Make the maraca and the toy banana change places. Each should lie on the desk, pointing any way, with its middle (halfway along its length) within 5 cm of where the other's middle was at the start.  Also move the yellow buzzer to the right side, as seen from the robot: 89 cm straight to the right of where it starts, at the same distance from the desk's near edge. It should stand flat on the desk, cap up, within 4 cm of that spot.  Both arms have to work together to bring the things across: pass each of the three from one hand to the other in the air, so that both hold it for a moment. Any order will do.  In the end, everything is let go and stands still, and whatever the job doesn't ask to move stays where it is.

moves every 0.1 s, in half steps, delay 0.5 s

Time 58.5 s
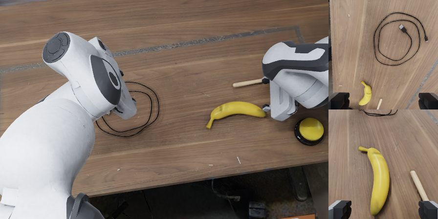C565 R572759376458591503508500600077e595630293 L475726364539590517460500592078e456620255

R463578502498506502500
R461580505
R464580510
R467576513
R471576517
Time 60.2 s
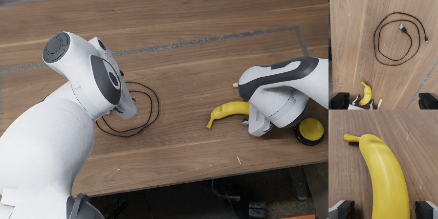C565 R562781374458591505513500599069e600643308 L475726364539590517460500592078e456620255

R497512508498500500490
R497512508498500500490
R497512508498500500490
R497510508498500500490
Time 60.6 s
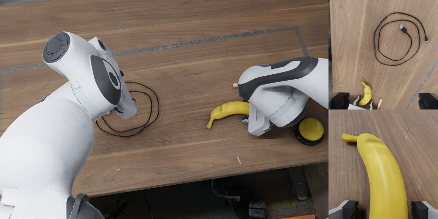C565 R562781374458591505513500599060e600644308 L475726364539590517460500592078e456620255

R499510506498500500490
R500510502498500502495
R500510500498500502490
R500510498498500502495
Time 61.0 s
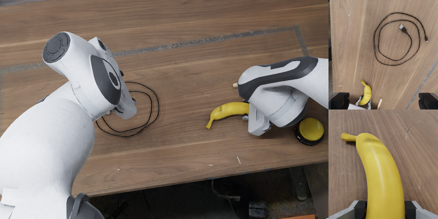C565 R562782374458591505513500599037e600644308 L475726364539590517460500592078e456620255

R500510498498500502495
R498492498498500502495
R496472497498500502505
R478436498
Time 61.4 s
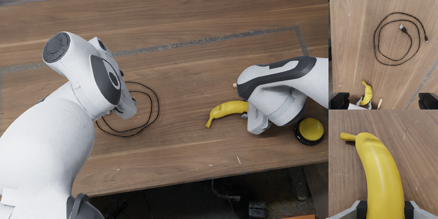C565 R562782375459591506513500599035e599644309 L475726364539590517460500592078e456620255

R460400495
R432374492
R413362485500496500500
R395370474
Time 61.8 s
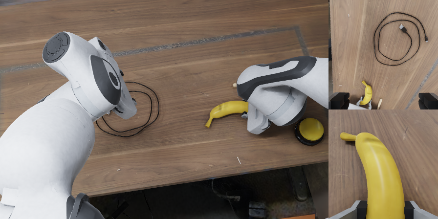C565 R562782375459591506514500599035e599643308 L475726364539590517460500592078e456620255

R386384464
R393410461
R405430463
R417444465
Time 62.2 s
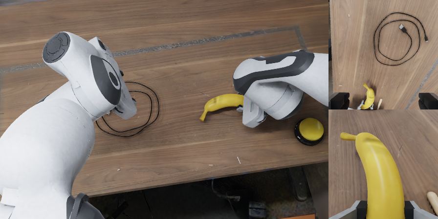C565 R553769378457590506513500599035e594638304 L475726364539590517460500592078e456620255

R448462471
R450466473
R444466474
R429462476
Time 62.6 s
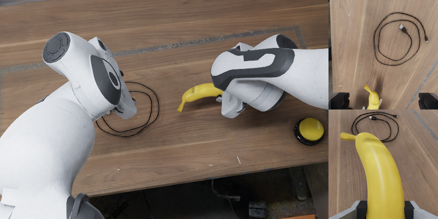C565 R535755377457590506512499599035e585631297 L475726364539590517460500592078e456620255

R417462478
R418462480
R430468482
R460476487
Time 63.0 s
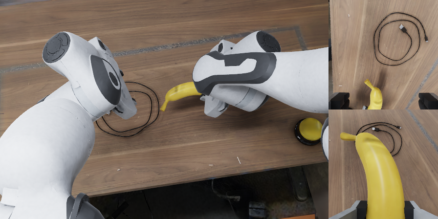C565 R525751375458590506512499599035e580628294 L475726364539590517460500592078e456620255

R471482489
R479486492
R479486492
R479488492
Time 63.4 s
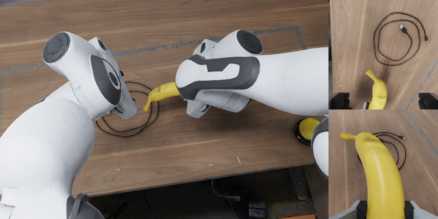C565 R512747373457590505512500599035e576628293 L475726364539590517460500592078e456620255

R481490493
R485492493
R487492494
R487494496
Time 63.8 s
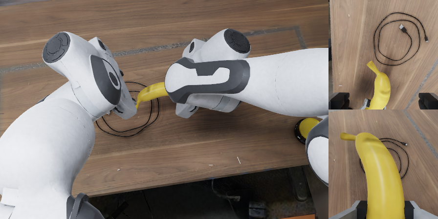C565 R506745372457590505512501599035e574628293 L475726364539590517460500592078e456620255

R489494496
R492494497
R498496498
hold
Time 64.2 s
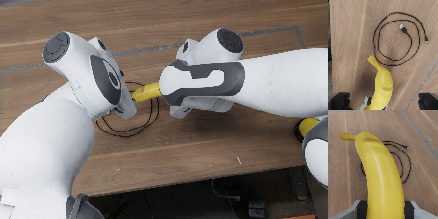C565 R503744371457590504512501599035e573628293 L475726364539590517460500592078e456620255

R504498499
R504498499
R504498499
R502498498
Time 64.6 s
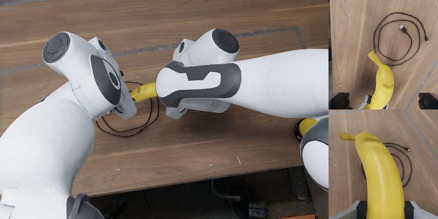C565 R501744371457590504512501599035e572628293 L475726364539590517460500592078e456620255

R502498498
R502498498
R502498498
R502498498
R502498498
R503496496
R501496496
R501496496
R501498496
R503498496
R503498496
R502498498
R502498498
R502498498
R503498496
R503498496
R503498496
R503498496
R503498496 L509518506500500500495
R503498496 L518536513500500500495
R503500496 L525554519500502500494
R503500496 L527564523
R503502496 L522562526
R503502496 L518556525505502505500
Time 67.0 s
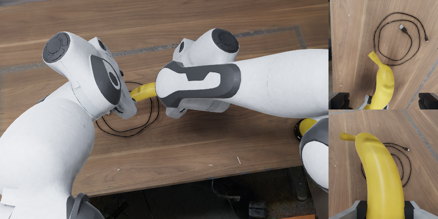C565 R501744371458590505512501599035e572628293 L475726364539590517460500592074e457620256

R501502496 L514546523507502505500
R501502496 L512538522508502503500
R501502496 L511532518508502503500
R501502496 L506524515508502503500
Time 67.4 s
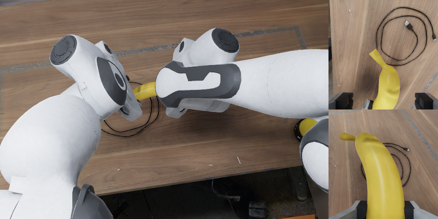C565 R501743371458590505512500599035e572628293 L479733365541590514460504591069e457622260

R501502496 L504522515508502503500
L504520515508502503500
L506522515507504505500
L507524515507504505500
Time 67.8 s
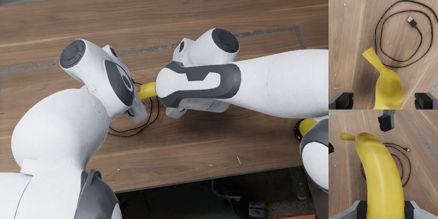C565 R501743371458590505512500599035e572628293 L481739366541590514459504591069e458624265

L506522513509504506500
L504518513509502506500
L500512510507502505500
L498508510508502503500
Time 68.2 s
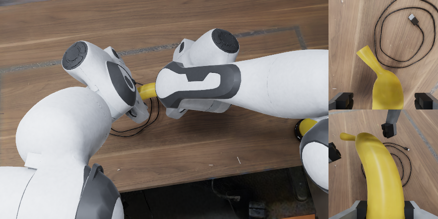C565 R501744371458591505512501599035e572628292 L482741367541590514459504591069e459625267

L498506510508502503500
L498506510508502503500
L499506508507504505500
L499508508507504505495
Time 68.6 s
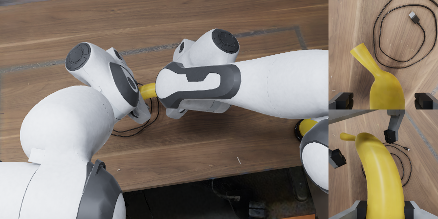C565 R501744371458591505512500599035e572628292 L483743367540590514460504591069e459625268

L499508508507504505495
L499508508507502505490
L499508508507502505490
L499508508507502505495
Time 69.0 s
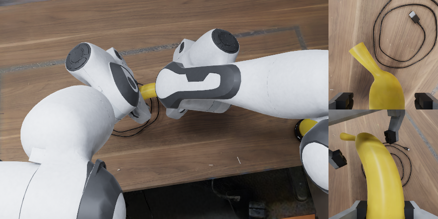C565 R501744371458591505512500599035e572628292 L483742367541590514459504591069e459625268

L499508508507502505490
L499508508507502505490
L499508506506502503490
L500506502504502503490
